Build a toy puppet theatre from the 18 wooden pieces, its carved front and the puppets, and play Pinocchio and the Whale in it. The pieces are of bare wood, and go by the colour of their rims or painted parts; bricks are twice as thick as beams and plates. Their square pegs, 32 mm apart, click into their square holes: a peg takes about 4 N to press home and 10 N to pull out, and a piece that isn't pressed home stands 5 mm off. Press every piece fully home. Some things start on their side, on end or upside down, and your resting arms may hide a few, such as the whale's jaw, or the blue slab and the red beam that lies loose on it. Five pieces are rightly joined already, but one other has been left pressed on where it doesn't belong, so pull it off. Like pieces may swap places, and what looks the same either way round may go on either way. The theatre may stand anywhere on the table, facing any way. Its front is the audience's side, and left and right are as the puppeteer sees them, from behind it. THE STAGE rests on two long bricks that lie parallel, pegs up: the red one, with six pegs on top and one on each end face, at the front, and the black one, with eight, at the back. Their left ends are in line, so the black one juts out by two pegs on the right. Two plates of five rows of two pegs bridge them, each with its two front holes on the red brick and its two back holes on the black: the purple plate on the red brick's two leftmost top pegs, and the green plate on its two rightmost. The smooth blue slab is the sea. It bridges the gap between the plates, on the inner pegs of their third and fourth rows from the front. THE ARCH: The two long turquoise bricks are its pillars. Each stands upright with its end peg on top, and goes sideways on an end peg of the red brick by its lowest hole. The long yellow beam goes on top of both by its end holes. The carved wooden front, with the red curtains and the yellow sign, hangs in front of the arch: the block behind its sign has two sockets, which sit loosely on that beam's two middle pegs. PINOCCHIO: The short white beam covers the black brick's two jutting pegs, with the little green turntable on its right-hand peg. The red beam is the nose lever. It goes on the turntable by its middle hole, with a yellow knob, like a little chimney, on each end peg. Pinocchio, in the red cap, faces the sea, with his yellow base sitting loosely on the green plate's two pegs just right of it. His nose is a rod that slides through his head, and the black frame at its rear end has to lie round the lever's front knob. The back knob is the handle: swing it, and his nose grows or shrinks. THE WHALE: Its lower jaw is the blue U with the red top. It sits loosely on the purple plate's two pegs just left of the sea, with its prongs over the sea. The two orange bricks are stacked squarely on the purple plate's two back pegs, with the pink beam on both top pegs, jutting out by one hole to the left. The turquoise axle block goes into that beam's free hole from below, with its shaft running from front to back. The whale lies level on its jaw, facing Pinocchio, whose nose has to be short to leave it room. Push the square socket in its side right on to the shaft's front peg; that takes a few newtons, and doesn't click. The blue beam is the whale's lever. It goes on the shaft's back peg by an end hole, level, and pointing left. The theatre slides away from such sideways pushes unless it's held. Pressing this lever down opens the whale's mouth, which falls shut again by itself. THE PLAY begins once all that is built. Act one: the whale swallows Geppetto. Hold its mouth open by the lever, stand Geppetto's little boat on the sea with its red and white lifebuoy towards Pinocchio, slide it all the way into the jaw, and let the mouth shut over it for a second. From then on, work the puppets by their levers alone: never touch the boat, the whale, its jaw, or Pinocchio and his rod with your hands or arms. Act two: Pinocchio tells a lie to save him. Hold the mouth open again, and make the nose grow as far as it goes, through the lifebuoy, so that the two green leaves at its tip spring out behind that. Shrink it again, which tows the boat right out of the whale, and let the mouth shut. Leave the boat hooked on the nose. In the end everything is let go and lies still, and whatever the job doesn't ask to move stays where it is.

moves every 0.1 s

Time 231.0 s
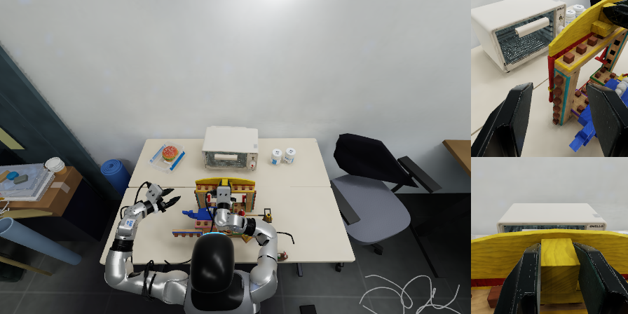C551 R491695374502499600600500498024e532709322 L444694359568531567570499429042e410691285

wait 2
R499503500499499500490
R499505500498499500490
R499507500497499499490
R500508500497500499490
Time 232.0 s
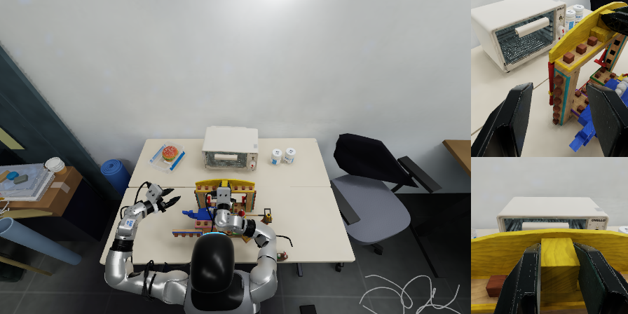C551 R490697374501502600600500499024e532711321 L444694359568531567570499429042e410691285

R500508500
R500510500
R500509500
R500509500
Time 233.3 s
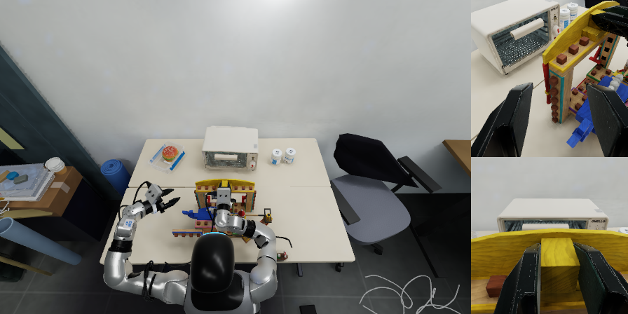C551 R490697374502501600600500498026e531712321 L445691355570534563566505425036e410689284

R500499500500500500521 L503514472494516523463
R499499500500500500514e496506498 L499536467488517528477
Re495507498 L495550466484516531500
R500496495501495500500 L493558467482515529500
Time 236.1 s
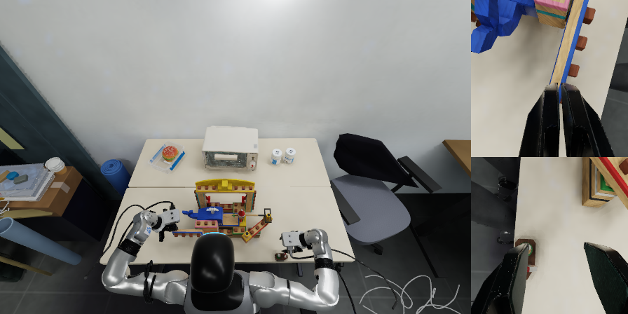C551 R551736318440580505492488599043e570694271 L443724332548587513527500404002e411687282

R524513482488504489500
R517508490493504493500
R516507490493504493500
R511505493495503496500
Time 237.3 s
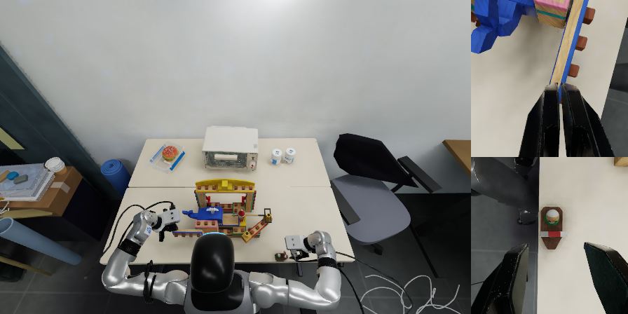C551 R558739313450587499496499600043e570689271 L443724332548587513527500404002e411687283

hold
hold
R497509500 L497506501
R494517500500501500500 L494511501
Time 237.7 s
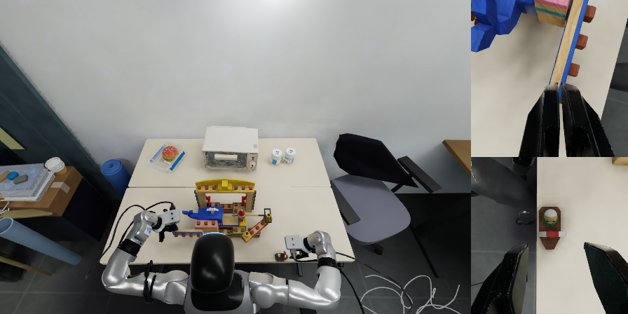C551 R557741314450586500497498600043e570688271 L442726332548587513526499404002e411687282

R492522498 L494512501
R492522497 L496509501
R493518497 L499508501
R495514497e500496507 L498508501
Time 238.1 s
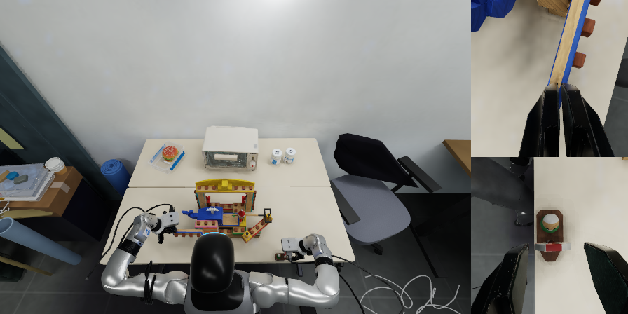C551 R555747314450587501498498600043e570688273 L441730332547587513526500404002e411686282

R497510497e500496506 L498508501
R498507497 L499508501
R498504498500500501470 L499511501
R499502499500500501470 L499513501
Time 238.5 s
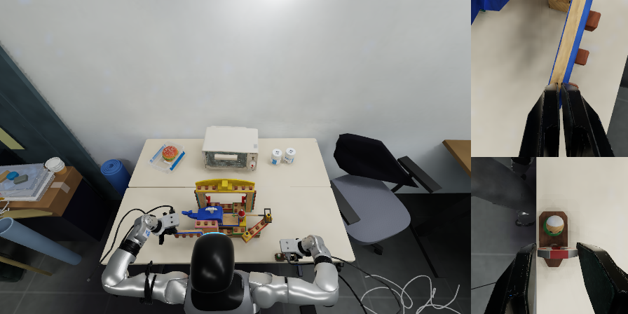C551 R554749313450587500497499600029e570688274 L440734332548587513526500404002e411687282

R499501499500500500482 L500516501
R499500499500500500487 L501517501
R499500499499500500487 L502517501
R500501499500499500487 L503517501
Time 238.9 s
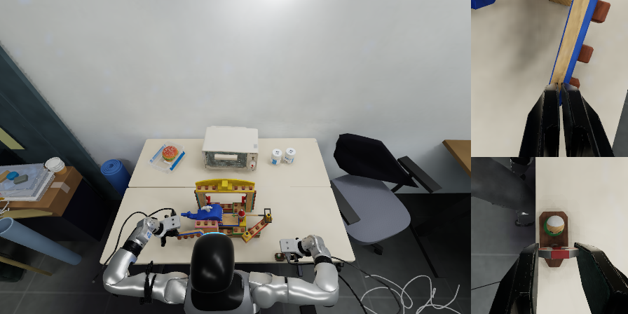C551 R554749313450587500498499600027e570687274 L441740332548587513527499404002e410690282

R500493502 L505517500
R500484504 L506517500
R499478508501503502490 L507517500
R496475512503506505490 L508516500
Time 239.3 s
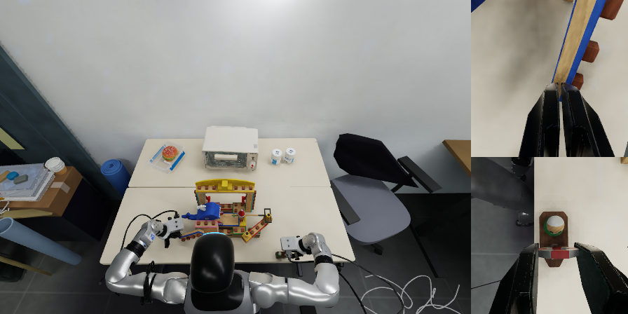C551 R554744314449586501499499600027e570687273 L443746333549586514527500404002e410693284

R490473516506512512490 L504510499
R484472519509516518490 L501504499
R475467523511518526490
R469463525511518530490
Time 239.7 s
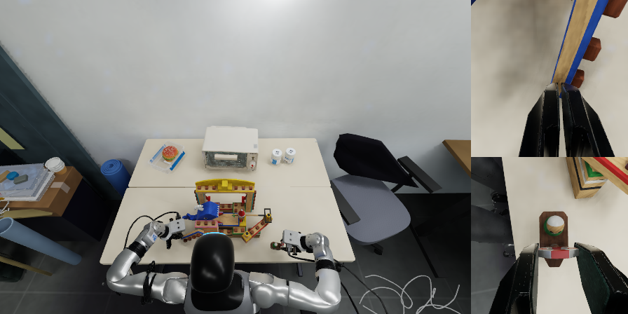C551 R548735321433572519519491598027e570690269 L444748333548587514528500404002e410695284

R463459527510515533490
R461458527510512534490
R459459526510508532490
R459462524509505530490
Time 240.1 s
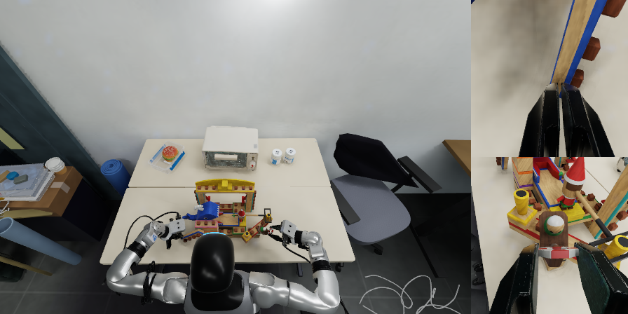C551 R534721331415538537536489593027e570692270 L444748332548587513527500404002e410695284

R454465521507499525490
R450468519506495520490
R444483509497487508490
R442498501489482498490
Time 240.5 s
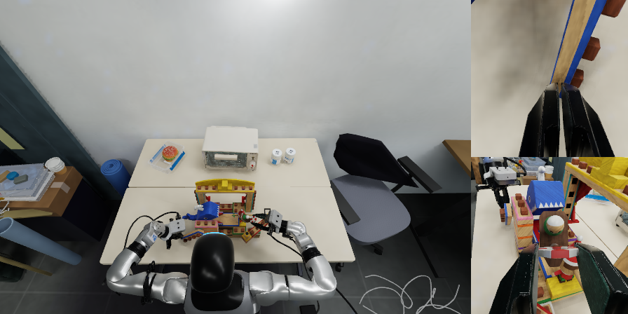C551 R515708337406519529527487596027e570692280 L444748332548587513527500404002e410695284

R450517495483483482490
R460534493480487471490
R472544494483492462490
R479540498488494460490
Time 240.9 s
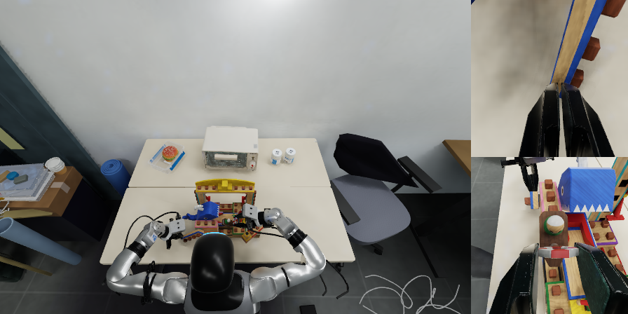C551 R499714335413550507506497600027e566694297 L444748332548587513527500404002e410695284

R487534502493497462490
R492528504496499465490
R497523505498501472490
R498516506499501478490
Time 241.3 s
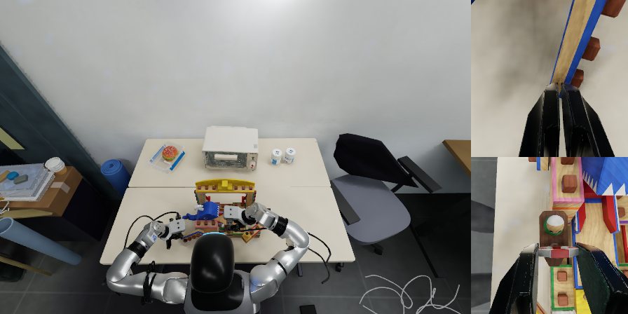C551 R494723335438578500500500600027e556691312 L444748332548587513527500404002e410695284

R499510507500501484490
R499506506501501488490
R500502505502501493490
R500499504502501497490
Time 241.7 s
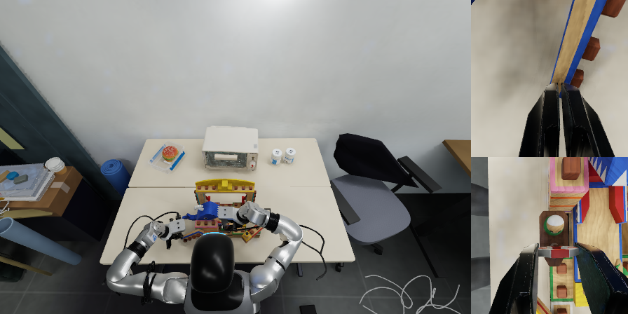C551 R494726336449586499500501600027e551690316 L444748332548587513527500404002e410695284

R499497504
R498496503
R498496503
R498496503
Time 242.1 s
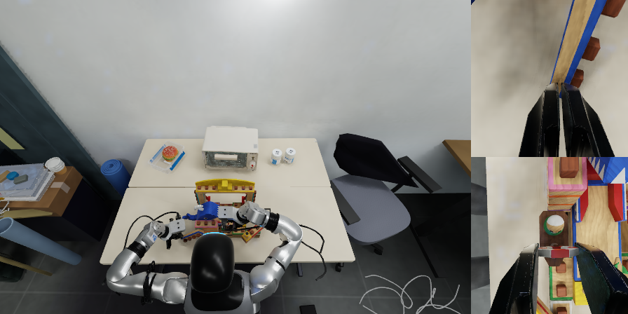C551 R494726336449586500501501600027e551690316 L444748332548587513527500404002e410695284

R499496502
R499497502
R499498501
hold
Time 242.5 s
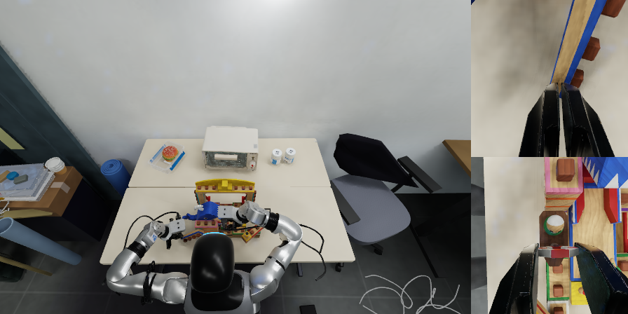C551 R493725337449586501501499600027e551689317 L444748332548587513527500404002e410695284

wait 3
R499503506
R498505513500500499490
R499506517
R500506518
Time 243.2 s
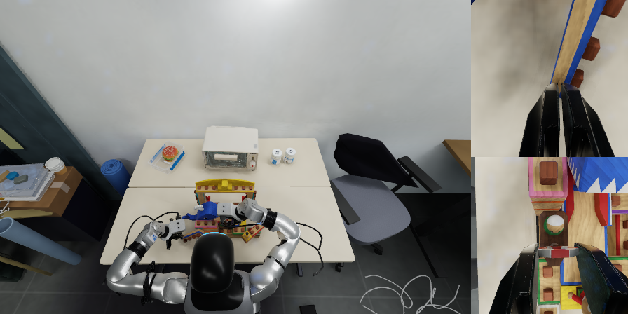C551 R492726341449586501501499600027e549690318 L444748332548587513527500404002e410695284

R501505518
R500503518
R501502517
R500501516
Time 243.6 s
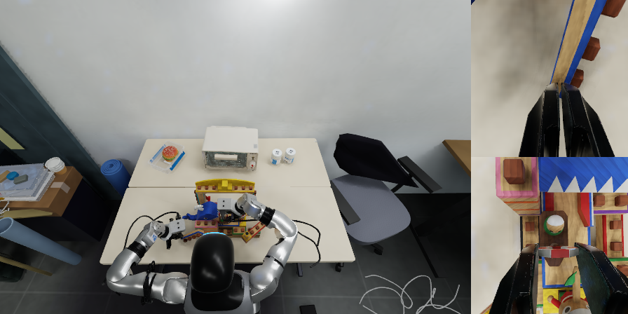C551 R492727347449586501501499600027e547690319 L444748332548587513527500404002e410695284

R500502514
R499502512
R500501508
R501500504
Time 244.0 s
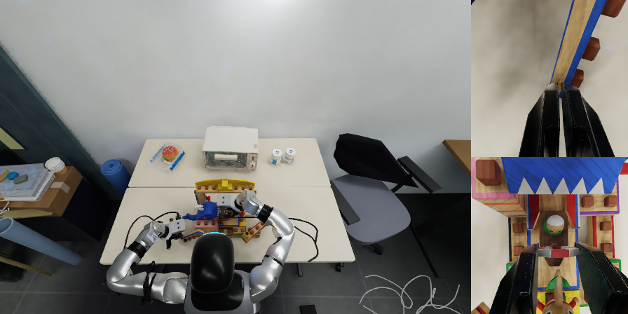C551 R492728350450586501501499600027e545690320 L444748332548587513527500404002e410695284

hold
hold
hold
R499503500
R497506500
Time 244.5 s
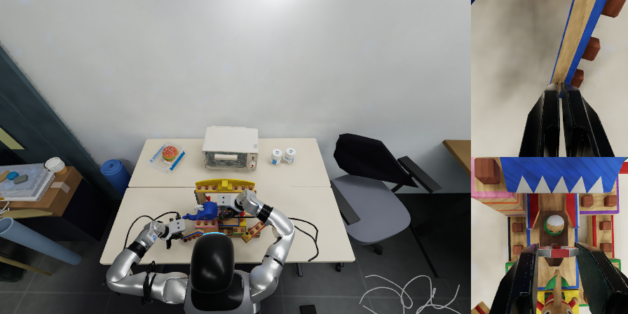C551 R492728350450586501501499600027e545690320 L444748332548587513527500404002e410695284

R497509500
R497511500
R497511500
R497510500
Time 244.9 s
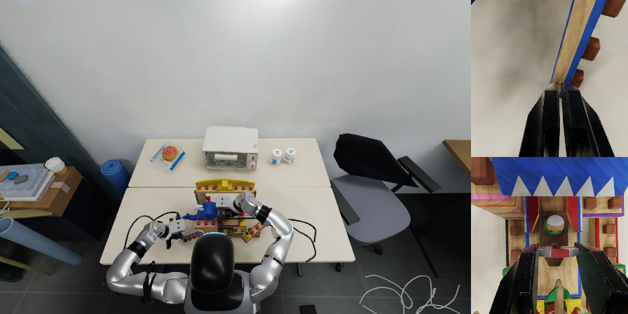C551 R490731350450586501501499600027e544692321 L444748332548587513527500404002e410695284

R496508500
R495506500
R492504500
R491503500
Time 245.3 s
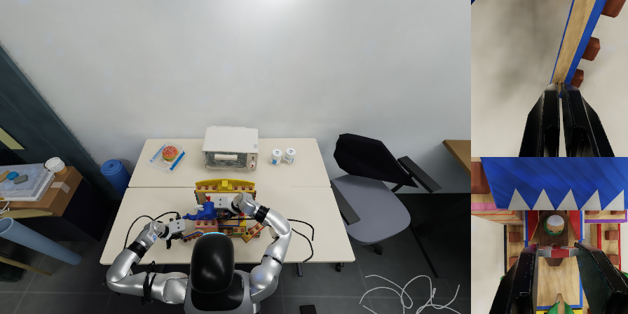C551 R488733350449586501500499600027e542693322 L444748332548587513527500404002e410695284

R490502500
R490500501
R492500500
R493500500
